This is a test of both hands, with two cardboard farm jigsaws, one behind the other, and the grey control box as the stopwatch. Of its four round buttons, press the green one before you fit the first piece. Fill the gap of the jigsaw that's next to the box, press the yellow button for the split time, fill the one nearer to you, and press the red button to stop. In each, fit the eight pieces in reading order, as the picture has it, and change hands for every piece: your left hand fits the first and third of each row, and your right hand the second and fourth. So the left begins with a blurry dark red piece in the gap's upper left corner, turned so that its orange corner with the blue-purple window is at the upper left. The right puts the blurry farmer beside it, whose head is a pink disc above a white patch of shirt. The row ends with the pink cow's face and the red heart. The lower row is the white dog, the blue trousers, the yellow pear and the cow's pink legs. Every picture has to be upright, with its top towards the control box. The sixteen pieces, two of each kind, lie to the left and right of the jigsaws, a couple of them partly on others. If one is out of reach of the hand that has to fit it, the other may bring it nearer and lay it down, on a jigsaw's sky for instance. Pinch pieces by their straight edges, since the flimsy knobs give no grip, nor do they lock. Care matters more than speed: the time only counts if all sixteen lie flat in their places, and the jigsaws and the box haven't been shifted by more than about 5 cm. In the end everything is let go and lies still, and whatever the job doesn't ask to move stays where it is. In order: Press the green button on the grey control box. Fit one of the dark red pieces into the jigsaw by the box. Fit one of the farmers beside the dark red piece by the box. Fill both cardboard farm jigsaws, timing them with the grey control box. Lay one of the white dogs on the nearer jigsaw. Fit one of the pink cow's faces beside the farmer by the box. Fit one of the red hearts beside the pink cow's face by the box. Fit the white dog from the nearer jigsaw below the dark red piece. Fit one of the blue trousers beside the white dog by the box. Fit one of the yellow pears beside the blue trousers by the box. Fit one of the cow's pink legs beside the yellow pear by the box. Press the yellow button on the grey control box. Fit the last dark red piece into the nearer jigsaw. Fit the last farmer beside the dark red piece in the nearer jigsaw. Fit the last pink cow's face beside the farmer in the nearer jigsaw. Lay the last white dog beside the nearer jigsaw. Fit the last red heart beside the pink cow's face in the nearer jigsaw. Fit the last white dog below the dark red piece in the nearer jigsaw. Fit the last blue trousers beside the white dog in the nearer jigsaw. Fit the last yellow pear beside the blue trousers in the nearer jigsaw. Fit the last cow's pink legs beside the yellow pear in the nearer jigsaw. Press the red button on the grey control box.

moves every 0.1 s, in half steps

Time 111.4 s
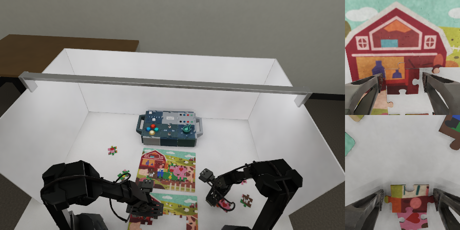C547 R558736323501600499574500567061 L476735306502600500400502508057

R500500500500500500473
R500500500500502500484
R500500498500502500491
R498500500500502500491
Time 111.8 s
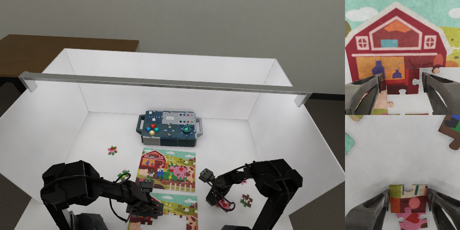C547 R558736324501600499574500567049 L476735306502600500400502508056

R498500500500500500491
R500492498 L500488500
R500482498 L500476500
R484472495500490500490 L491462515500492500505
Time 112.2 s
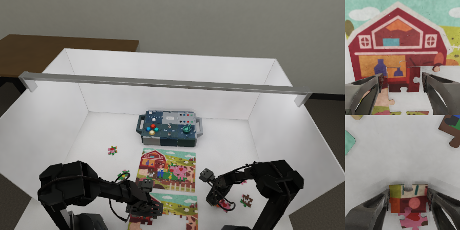C547 R558735323501600499574500567049 L475733306502600499400502508056

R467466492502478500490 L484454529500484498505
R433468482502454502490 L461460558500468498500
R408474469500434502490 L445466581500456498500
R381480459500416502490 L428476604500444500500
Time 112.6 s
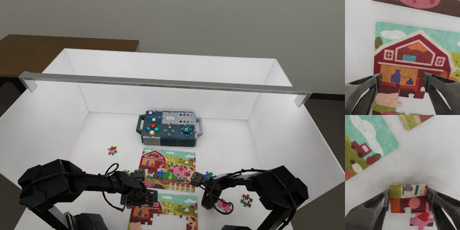C547 R550731320501600498558501582049 L469728314502600500400502493060

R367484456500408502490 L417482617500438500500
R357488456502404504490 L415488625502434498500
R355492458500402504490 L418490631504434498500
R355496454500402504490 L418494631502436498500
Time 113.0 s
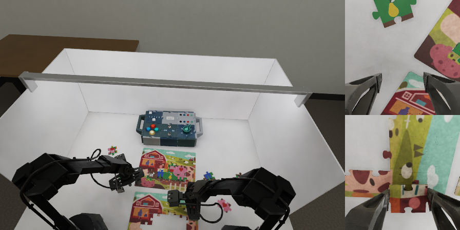C547 R524729311501600498496502600049 L451726337501600500413501451060

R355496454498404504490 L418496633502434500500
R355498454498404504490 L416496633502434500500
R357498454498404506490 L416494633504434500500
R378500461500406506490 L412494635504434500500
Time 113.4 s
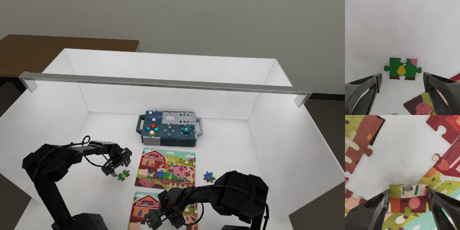C547 R500730303501600497440504580049 L435727358501600500438501421060

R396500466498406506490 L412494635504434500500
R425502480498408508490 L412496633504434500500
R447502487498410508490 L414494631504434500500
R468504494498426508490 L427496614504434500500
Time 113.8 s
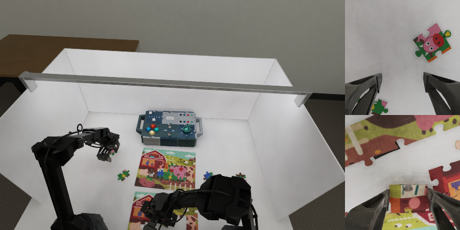C547 R489732299501600495406502534049 L420728378501600500475500403060

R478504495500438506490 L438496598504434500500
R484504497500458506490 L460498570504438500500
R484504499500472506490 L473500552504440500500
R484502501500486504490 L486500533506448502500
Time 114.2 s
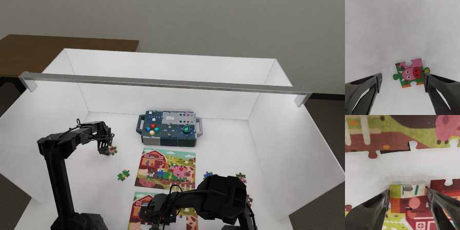C547 R489734299501600495401501510049 L413730387500600500513500401060

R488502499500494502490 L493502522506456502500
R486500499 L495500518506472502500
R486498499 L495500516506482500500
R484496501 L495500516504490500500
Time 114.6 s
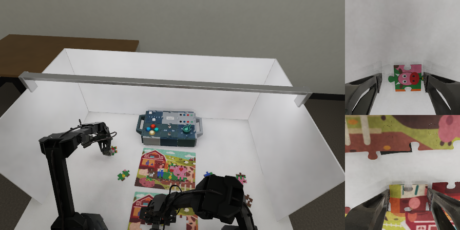C547 R489735299501600494400502509049 L413733388500600501529501404060

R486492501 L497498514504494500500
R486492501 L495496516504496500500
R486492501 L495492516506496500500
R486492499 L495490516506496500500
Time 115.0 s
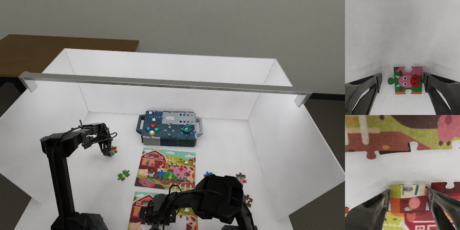C547 R488735299501600494400501509049 L413734388500600501529500404060

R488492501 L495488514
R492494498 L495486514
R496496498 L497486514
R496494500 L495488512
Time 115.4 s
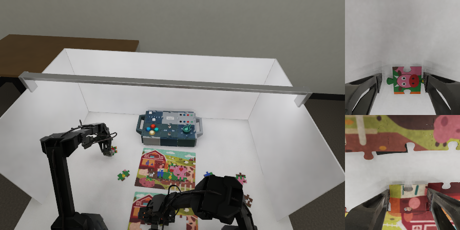C547 R487735299500600495400501508049 L413734388500600501530501405060

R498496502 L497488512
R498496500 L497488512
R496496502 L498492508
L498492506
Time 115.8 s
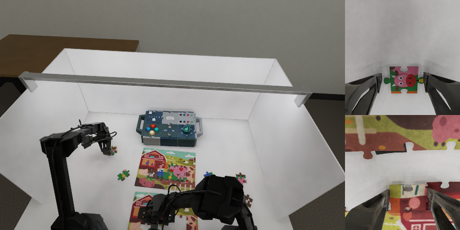C547 R487735299500600495400500508049 L412733389500600502531502405060

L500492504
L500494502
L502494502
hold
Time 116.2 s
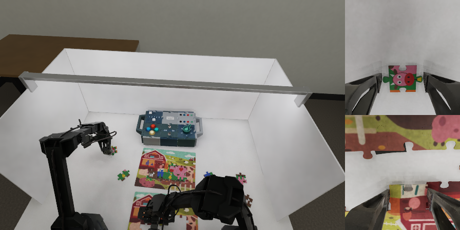C547 R487734299500600495400500508049 L412733390500600503531503405060

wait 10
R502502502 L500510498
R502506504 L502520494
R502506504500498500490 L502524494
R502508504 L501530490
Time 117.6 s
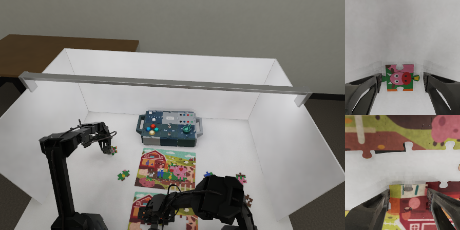C547 R487734299499600495400500507049 L412733391500600505531505405060

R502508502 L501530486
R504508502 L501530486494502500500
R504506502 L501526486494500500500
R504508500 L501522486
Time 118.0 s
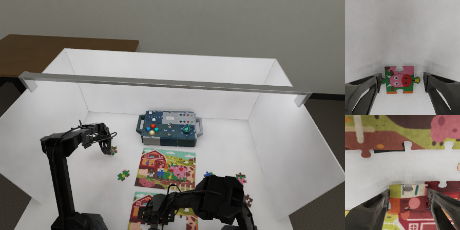C547 R486734299499600495400499507049 L412734391500600505531505405060

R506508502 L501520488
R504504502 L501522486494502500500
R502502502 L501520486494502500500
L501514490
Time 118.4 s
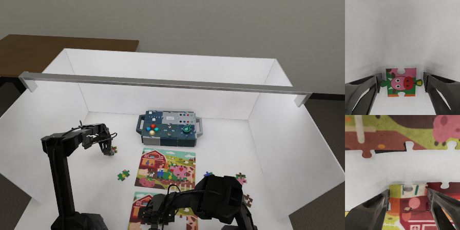C547 R487735299500600495400500507049 L412736390500600504531504405060

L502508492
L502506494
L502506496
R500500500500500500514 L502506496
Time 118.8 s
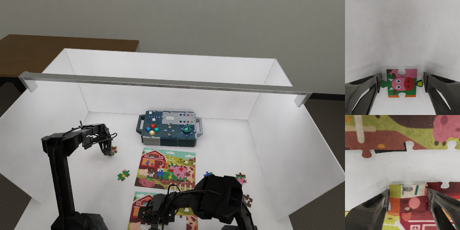C547 R487735299500600495400500507050 L412736390500600504531504405060

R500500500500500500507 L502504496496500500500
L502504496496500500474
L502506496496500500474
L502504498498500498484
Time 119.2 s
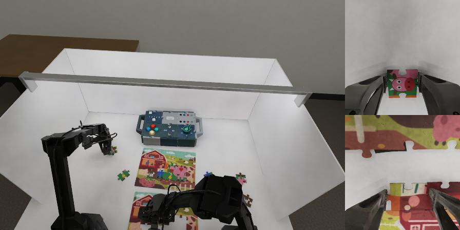C547 R487735299500600495400500507056 L412736390500600503531503405043

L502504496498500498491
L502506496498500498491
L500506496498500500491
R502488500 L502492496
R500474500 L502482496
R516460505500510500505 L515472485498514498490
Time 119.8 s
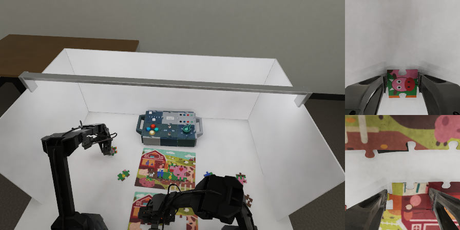C547 R488734299501600494400501507056 L412736388500600501530501405043

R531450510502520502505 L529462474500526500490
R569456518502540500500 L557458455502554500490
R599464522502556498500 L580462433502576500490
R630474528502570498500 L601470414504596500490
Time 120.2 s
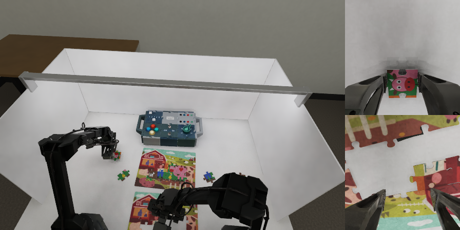C547 R497727302500600495404502527060 L420732380500600499502499400043

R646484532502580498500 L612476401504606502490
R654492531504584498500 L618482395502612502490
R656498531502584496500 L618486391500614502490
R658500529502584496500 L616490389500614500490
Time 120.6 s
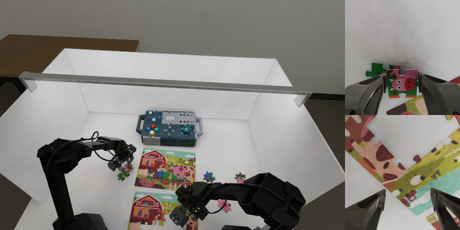C547 R527725309500600497434502575060 L443730360499600499431498427043

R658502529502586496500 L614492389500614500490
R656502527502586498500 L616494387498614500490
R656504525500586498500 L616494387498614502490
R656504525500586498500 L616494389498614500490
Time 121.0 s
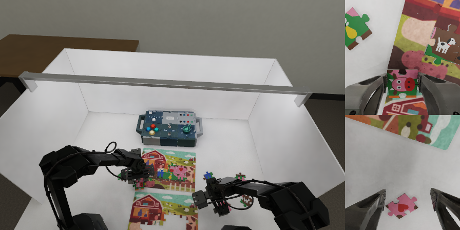C547 R551725315500600499475501597060 L462729342497600499402497482043

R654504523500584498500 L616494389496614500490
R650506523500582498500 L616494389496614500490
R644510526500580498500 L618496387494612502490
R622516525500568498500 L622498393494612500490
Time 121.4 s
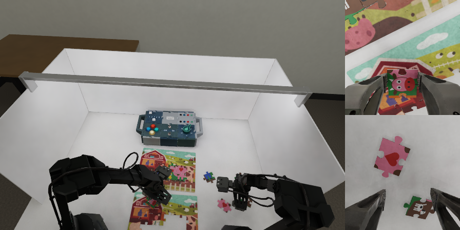C547 R581726320500600499532501595060 L486729319494600499420496559043

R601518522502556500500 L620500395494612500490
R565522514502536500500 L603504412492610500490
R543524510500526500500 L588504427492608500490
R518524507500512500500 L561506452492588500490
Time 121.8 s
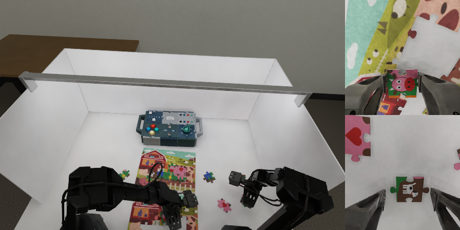C547 R593729322501600500552500586060 L501730302491600499477499597043

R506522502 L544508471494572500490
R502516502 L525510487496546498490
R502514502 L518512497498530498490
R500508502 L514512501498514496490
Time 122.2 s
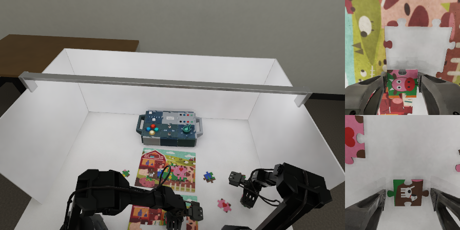C547 R593732323501600500552500585060 L504732299489599499504502600043

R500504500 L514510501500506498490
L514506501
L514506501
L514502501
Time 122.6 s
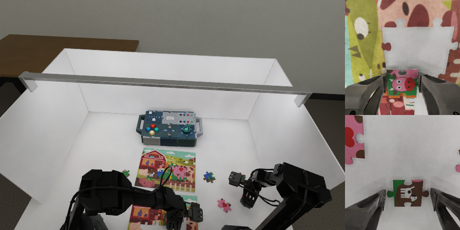C547 R593732323501600500553500585060 L504735299489599499507502600043

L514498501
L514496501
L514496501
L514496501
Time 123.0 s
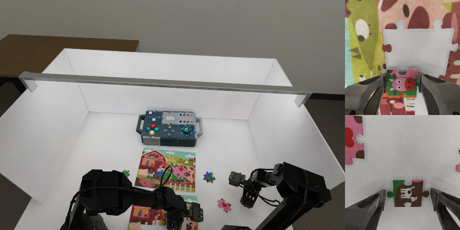C547 R593732323501600500553500585060 L504735299489599499507502600043

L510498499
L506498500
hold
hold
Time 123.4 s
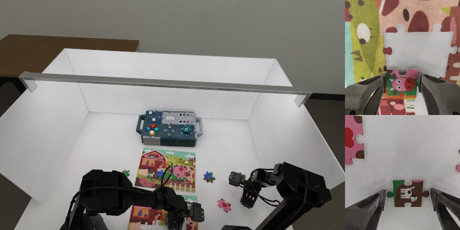C547 R593732323501600500553500585060 L505734299490600499507501600043

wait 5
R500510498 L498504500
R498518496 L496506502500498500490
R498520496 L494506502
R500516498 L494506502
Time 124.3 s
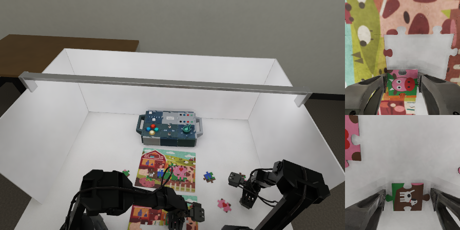C547 R593735323501600500553499585060 L506735299491600499507501600043

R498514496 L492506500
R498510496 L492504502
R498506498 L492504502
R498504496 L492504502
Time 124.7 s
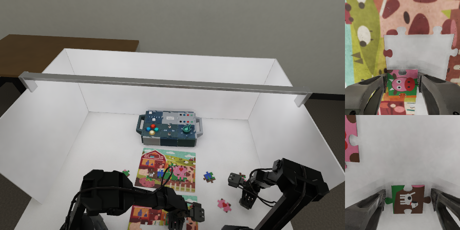C547 R593736323501600500553500585060 L506735299491600499507501600043

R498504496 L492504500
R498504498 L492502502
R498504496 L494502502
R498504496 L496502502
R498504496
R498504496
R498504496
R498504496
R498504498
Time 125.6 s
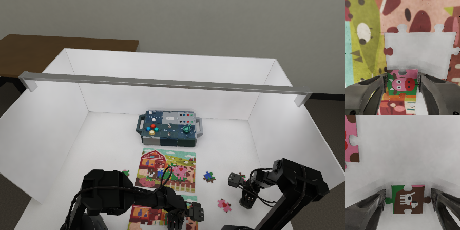C547 R593736323501600500553500585060 L505735299490600499507501600043

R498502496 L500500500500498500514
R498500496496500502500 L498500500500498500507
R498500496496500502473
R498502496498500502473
